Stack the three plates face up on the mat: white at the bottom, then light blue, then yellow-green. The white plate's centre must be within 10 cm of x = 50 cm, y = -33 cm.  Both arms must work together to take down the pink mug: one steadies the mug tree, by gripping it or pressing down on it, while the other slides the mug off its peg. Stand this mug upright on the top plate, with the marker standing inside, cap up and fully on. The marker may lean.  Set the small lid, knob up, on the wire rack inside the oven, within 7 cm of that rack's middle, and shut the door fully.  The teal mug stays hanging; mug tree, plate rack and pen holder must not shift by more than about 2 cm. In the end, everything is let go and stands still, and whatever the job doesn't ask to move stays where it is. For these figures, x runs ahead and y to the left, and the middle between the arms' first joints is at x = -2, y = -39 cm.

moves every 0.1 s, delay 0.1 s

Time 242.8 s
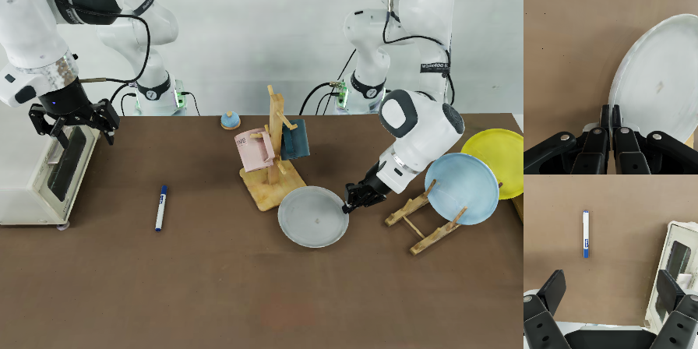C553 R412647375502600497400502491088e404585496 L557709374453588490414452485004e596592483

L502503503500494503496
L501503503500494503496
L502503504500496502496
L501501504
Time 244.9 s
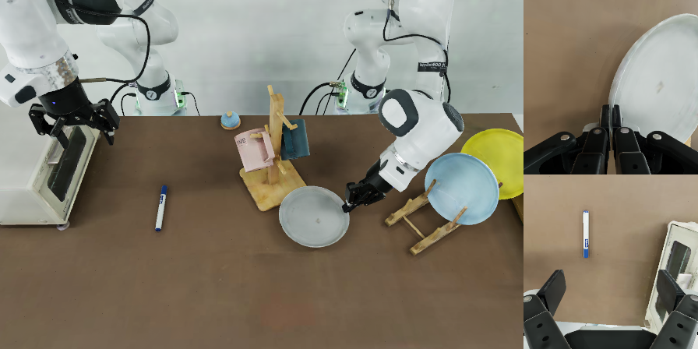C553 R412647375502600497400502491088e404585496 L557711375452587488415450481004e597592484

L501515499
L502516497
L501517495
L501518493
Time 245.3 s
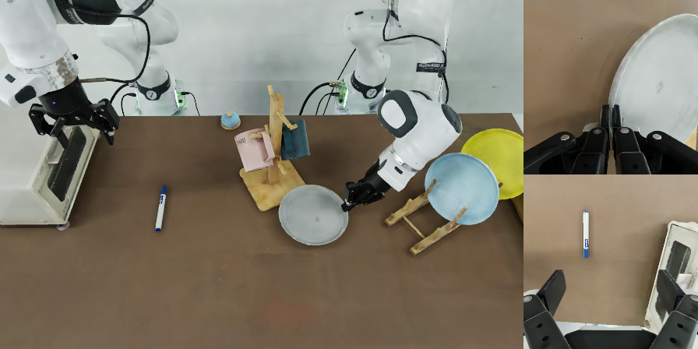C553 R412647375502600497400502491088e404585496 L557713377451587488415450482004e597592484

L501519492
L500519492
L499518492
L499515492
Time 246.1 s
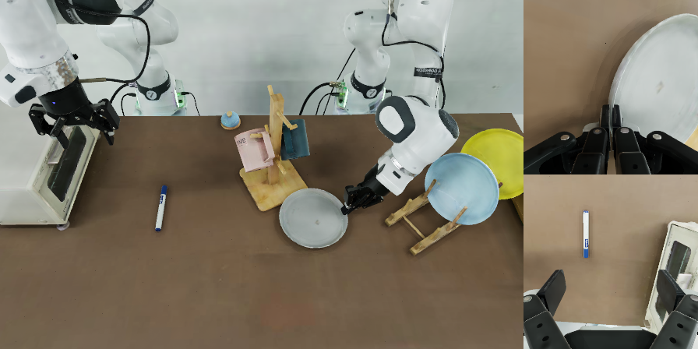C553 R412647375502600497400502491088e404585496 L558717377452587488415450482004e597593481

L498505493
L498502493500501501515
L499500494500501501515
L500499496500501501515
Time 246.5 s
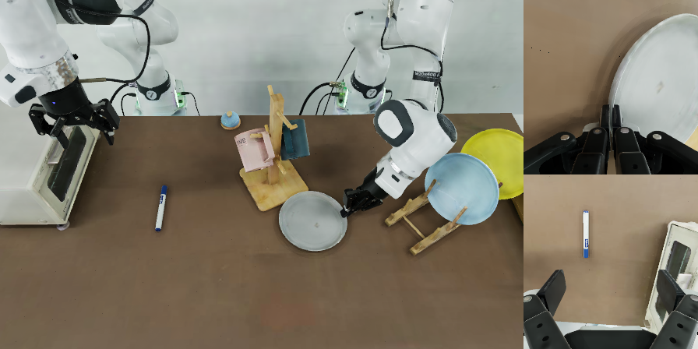C553 R412647375502600497400502491088e404585496 L557719376452587488415450482010e597594479

hold
L500499502
L499499504
L499499504
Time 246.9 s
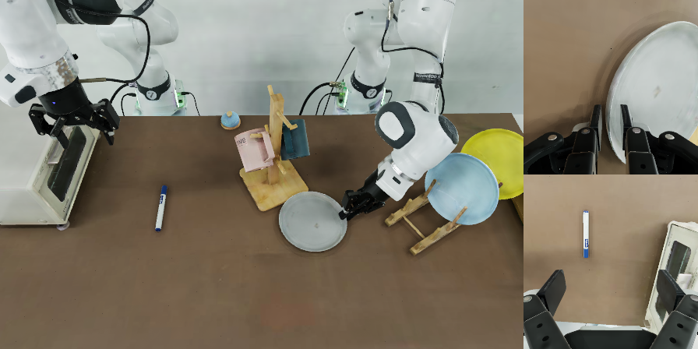C553 R412647375502600497400502491088e404585496 L558719375451587488415450483019e597595479

L500499503
L500499502
hold
hold
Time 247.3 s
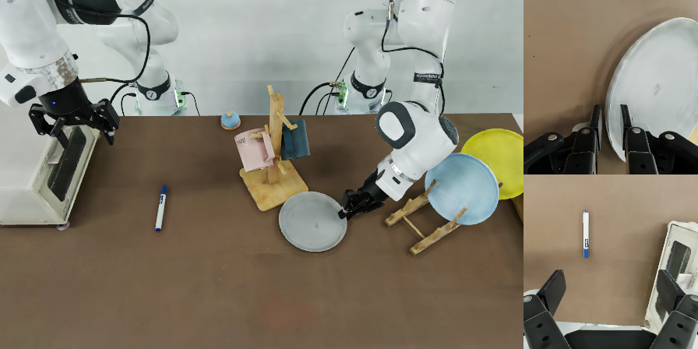C553 R412647375502600497400502491088e404585496 L557719375451586489415450483019e597594479

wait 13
L503495502
L506490503
L510478504
L515467505
L521457505502499496500
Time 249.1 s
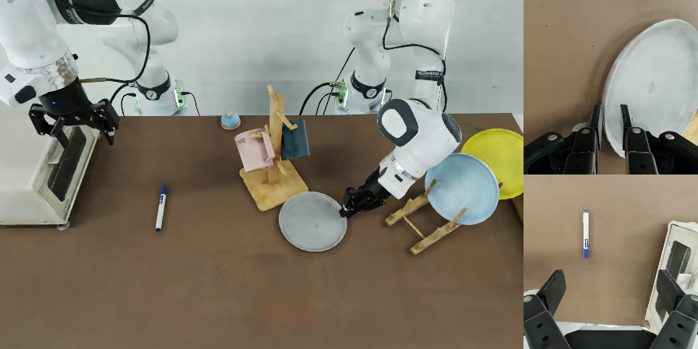C553 R412647375502600497400502491088e404585496 L558715375450586488416449483019e598593481

L526451506503498492500
L534454505506496485500
L540458503508495480500
L544464501509494476506
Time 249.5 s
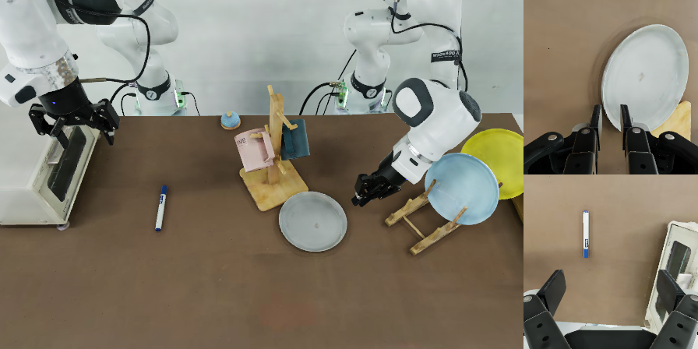C553 R412647375502600497400502491088e404585496 L565701376456589490412455482019e598590489

L546467499509494475506
L546470498509493475508
L546470497509493475500
L546470497509493474500
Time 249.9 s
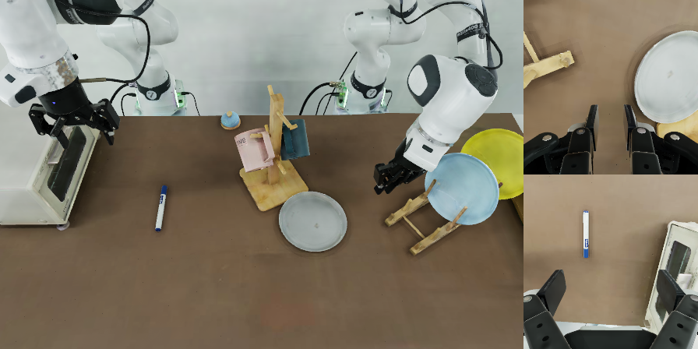C553 R412647375502600497400502491088e404585496 L578690378478598497406479475027e599588494

L546470497509494474500
L545470496508494474500
L545471494508494474500
L545474493508493473506
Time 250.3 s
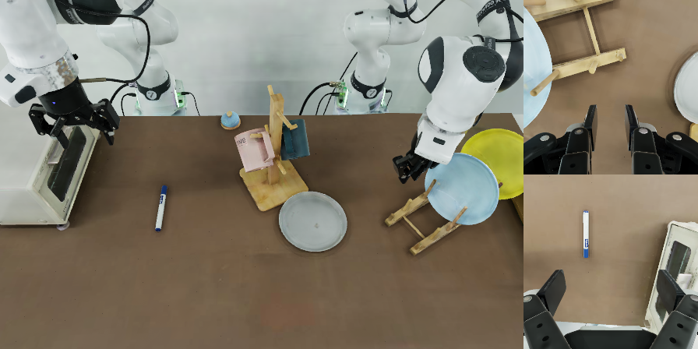C553 R412647375502600497400502491088e404585496 L592680380502600506405504470028e598588494

L544477490508493473506
L543482488508493473507
L542485486508494473500
L541488485509494473500
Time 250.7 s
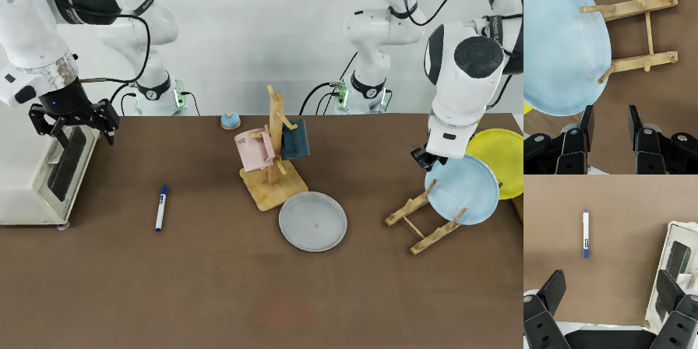C553 R412647375502600497400502491088e404585496 L605670383526595516410530467035e598589491

L538490485508494474500
L527495484505495480500
L524498483504495481500
L523499485504496481500
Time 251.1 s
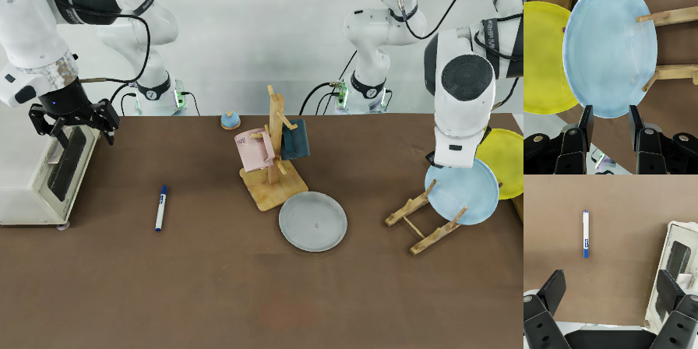C553 R412647375502600497400502491088e404585496 L615667383544586526420550467036e597592484

L523498486504496481500
L516500485503497485500
L513500485502497486500
L513500485501498487500
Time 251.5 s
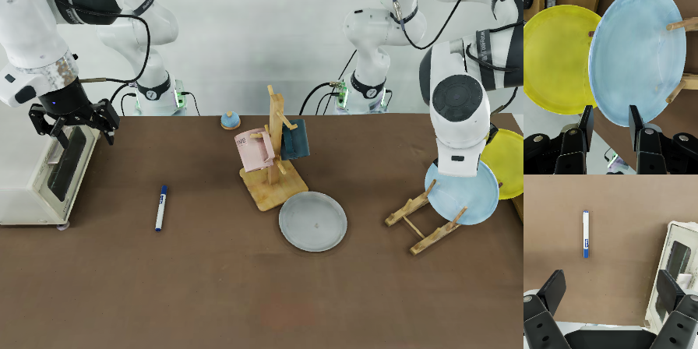C553 R412647375502600497400502491088e404585496 L621666384553579531428561468036e596594480

L513500485501498486500
L512500486501498487500
L511501486501498487500
L511501485501498487500
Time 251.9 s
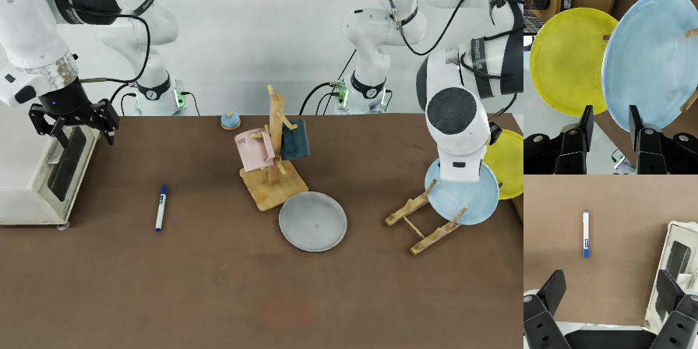C553 R412647375502600497400502491088e404585496 L625665384558573535433568469036e595596477

L509502485501499488500
L506502485500499490500
L504502485499500492500
L503501485498500493500
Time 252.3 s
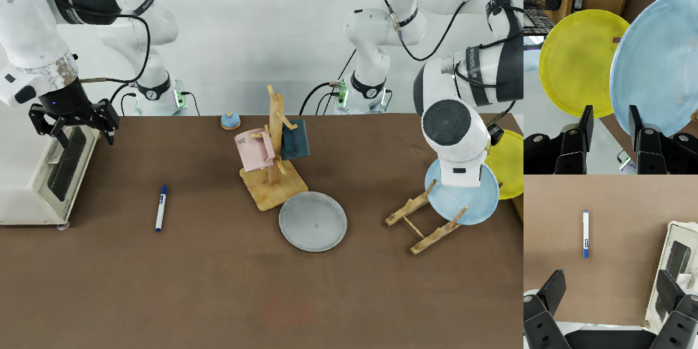C553 R412647375502600497400502491088e404585496 L627665384562569537438572470036e595597475

L502501486498500494500
L502501486498500494500
L501502488499500495500
L500503491499500496500
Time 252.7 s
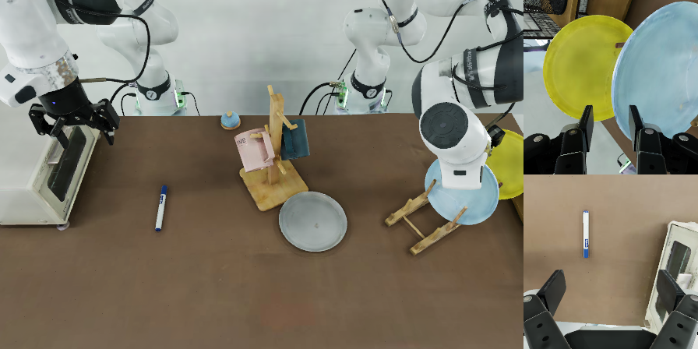C553 R412647375502600497400502491088e404585496 L627664382564568536440574469036e594598473

L500502495
hold
L501498501
L501497502
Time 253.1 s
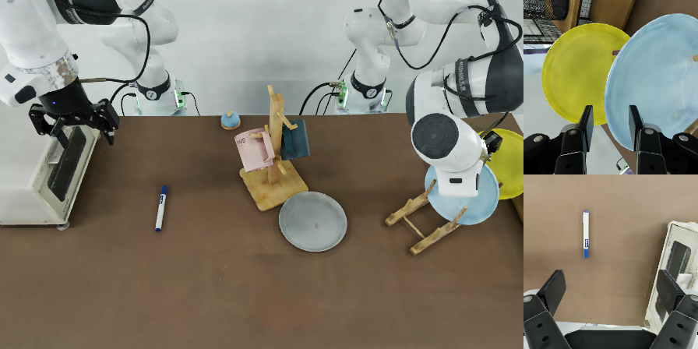C553 R412647375502600497400502491088e404585496 L627666379566566536442575468036e593600471

L501498502
L500499503
L500500503
L500500503
L500500503
L500500503
L500500503
L504504505
L508508506501501501500
L514513509
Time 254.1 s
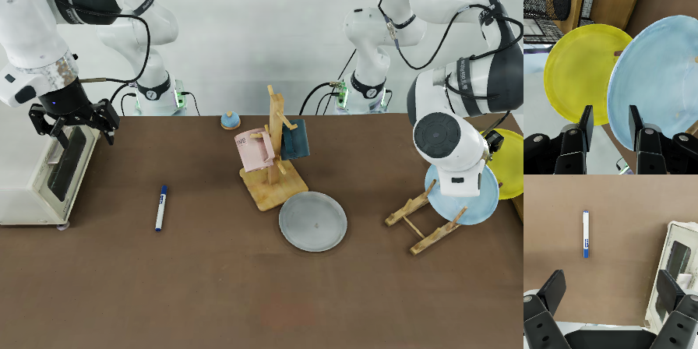C553 R412647375502600497400502491088e404585496 L627665379566566536443575468036e593600471

L518517509
L515514507
L510510504
L505505502499503501500
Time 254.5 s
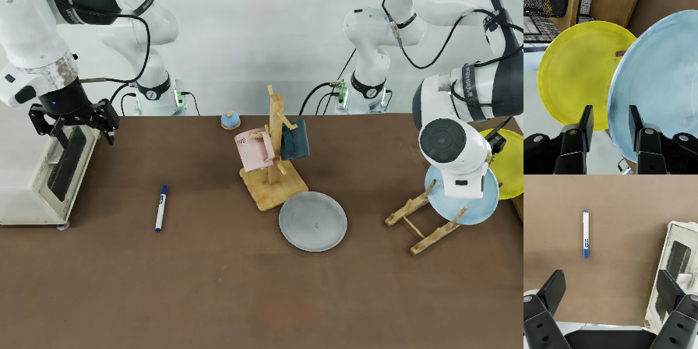C553 R412647375502600497400502491088e404585496 L631669381566565538443576469036e594599472

L502502501499503500500
L501502500499503500500
hold
hold
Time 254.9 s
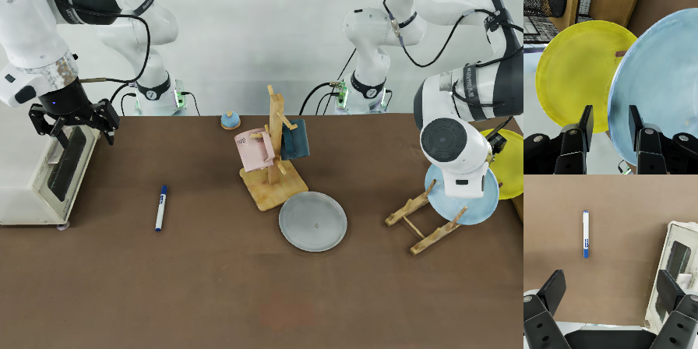C553 R412647375502600497400502491088e404585496 L632669382566566537442575469036e595599473

hold
L501500500500501500464
L500499500500501500464
L500499499500500500467
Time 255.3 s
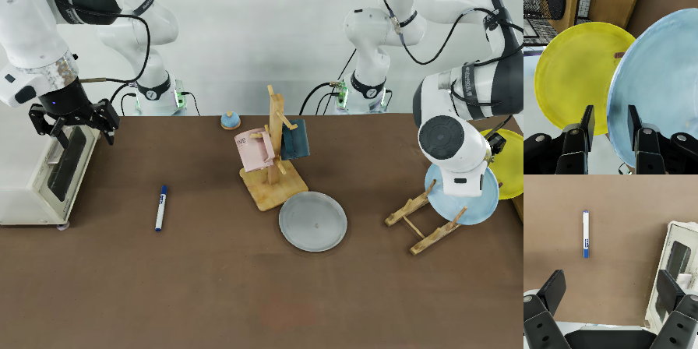C553 R412647375502600497400502491088e404585496 L632670382566566536442575469033e595598474

L500499499500500500483
hold
L499501499
L499501499
L499501499
L499501499
L499501499
L499501499
L499498499
L500495499
L501484500
L503473501
L505457502
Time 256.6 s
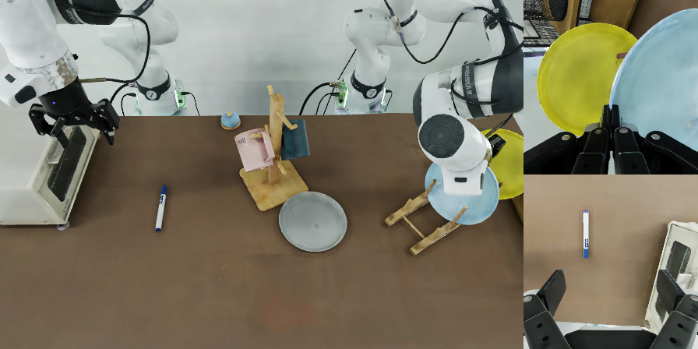C553 R412647375502600497400502491088e404585496 L632669382567566535442575470003e595597474

L507445504
L509439505
L510438506
L508455504
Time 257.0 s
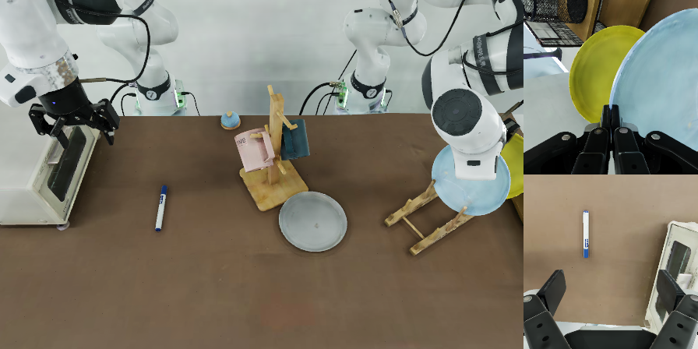C553 R412647375502600497400502491088e404585496 L633656383566567534440574470003e595596477

L506473503
L504487501
L504494501502498498497
L504495501502498498497
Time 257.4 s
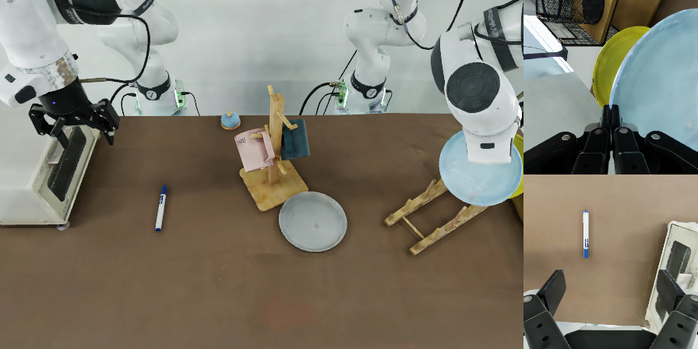C553 R412647375502600497400502491088e404585496 L634648383566568534440574469003e595595478

L504495501502498498497
L503496499
L502497497
L500499496
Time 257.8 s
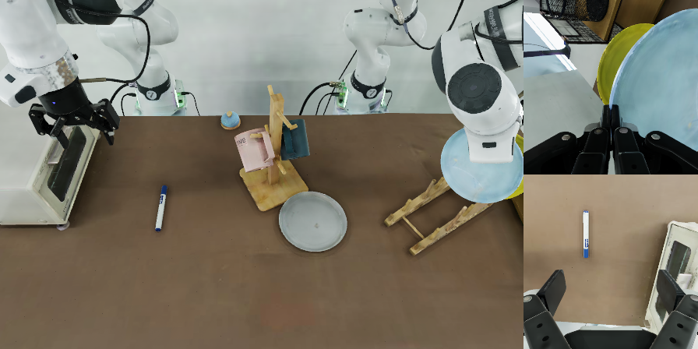C553 R412647375502600497400502491088e404585496 L635647384566566535441575469003e595595478

L500500497
L499501498
hold
hold
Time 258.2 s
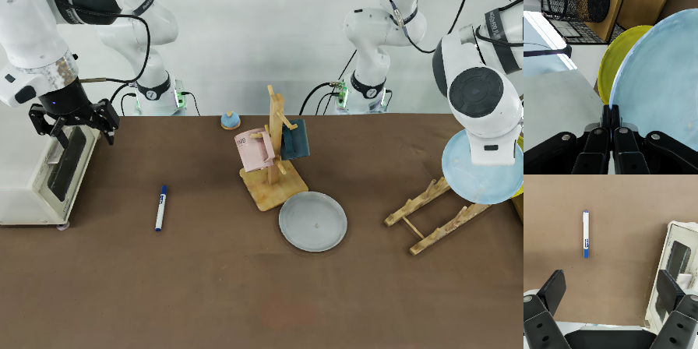C553 R412647375502600497400502491088e404585496 L635647383566566536442575469003e595596477

hold
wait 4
L499496502499500500498
L497492503498500501498
L492485506496499501498
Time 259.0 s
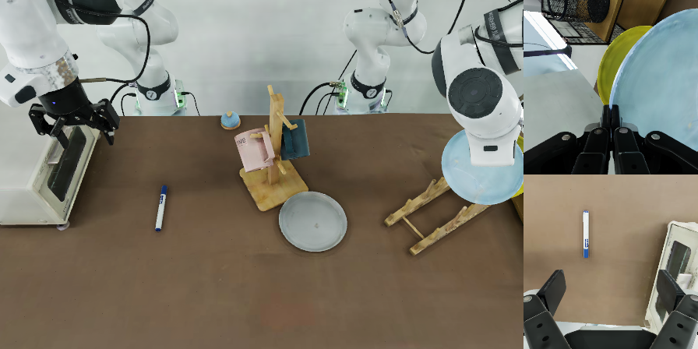C553 R412647375502600497400502491088e404585496 L635647383566566536442575469003e595596477

L488479508493499502498
L476481509490499506498
L466486509487498509498
L456501507486498513498
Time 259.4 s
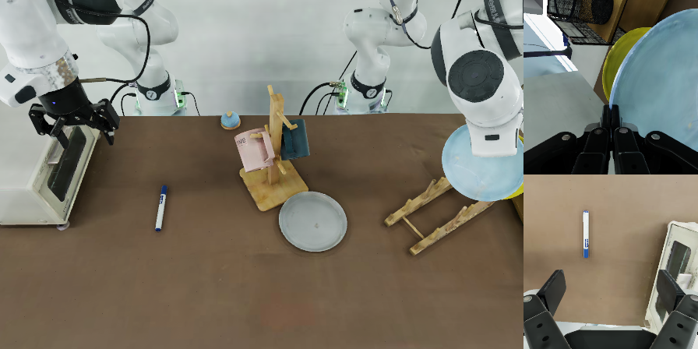C553 R412647375502600497400502491088e404585496 L633642383566567533441574467003e595595478

L451515504486498516498
L455523502488498515498
L458531502489498515498
L458536502489499515498
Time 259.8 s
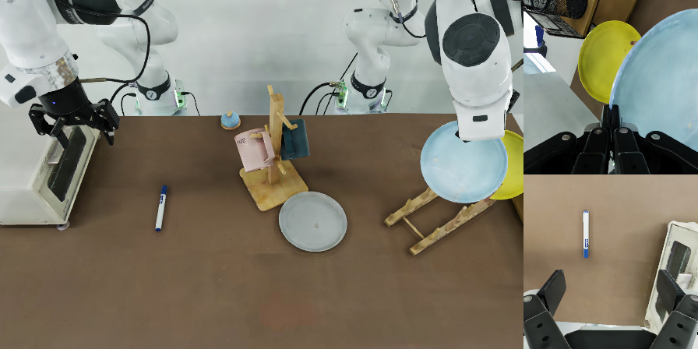C553 R412647375502600497400502491088e404585496 L621642383557578525433562459003e594592483

L456538502489499516498
L456539504490499517498
L456538506490499517498
L456538506490499517498
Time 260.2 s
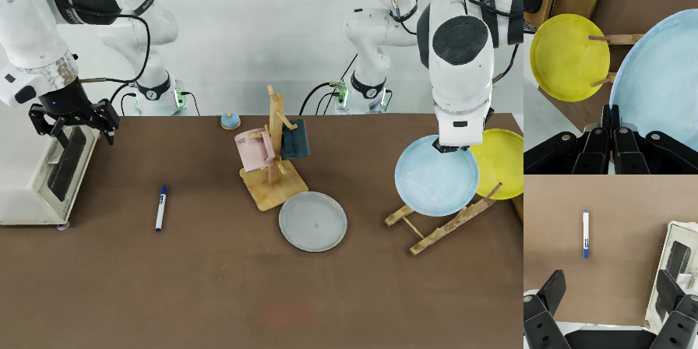C553 R412647375502600497400502491088e404585496 L610652380546587518425549457003e594591486

L467528508492498513498
L467529509493498514498
L465531509493498515498
L460535507492498517498
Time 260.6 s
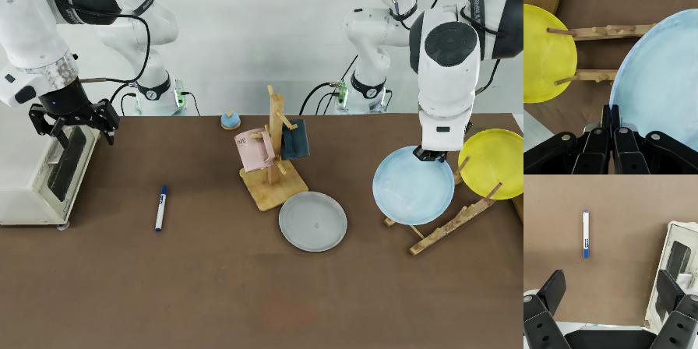C553 R412647375502600497400502491088e404585496 L601661378536592512419538456003e595590489

L469528509493497514498
L468528510493497514498
L466529510493497515498
L461532509492498517498
